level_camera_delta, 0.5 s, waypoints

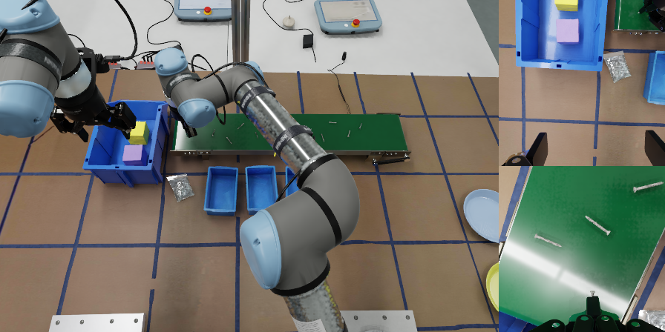R -172 882 570, 0 100 -1, 40 -1 -92, 1. L -298 609 381, 1 100 1, 100 -1 7, 88. Camera 915, 2 89 46, 100 -2 0

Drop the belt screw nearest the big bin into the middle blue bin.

R504472497500500500499
